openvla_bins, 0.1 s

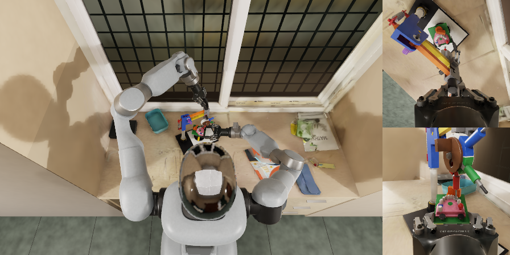R 72 28 1405, -95 -1 32, 18 -85 50, 70. L 85 -116 1203, 44 61 66, 45 -78 43, 20. Camera 1309, -2 -50 -86

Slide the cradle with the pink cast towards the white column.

128 128 128 128 128 128 72 128 129 129 128 128 128 0
